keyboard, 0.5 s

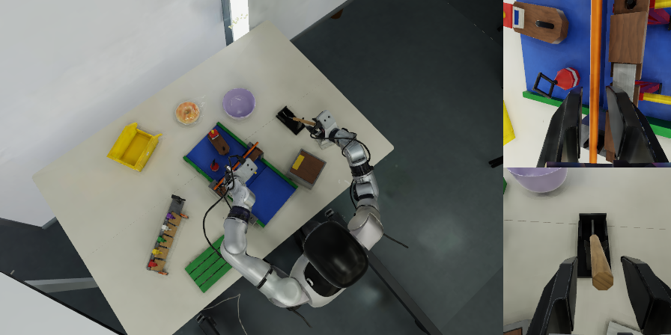R 219 1102 515, -60 50 62, 72 1 69, 36. L -76 1121 328, -16 84 52, 64 49 -59, 18. Camera 1215, 0 95 30, 100 0 0

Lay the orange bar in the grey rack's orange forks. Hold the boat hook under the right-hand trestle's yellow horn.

R> x36 L> a1 f7 w5 x18
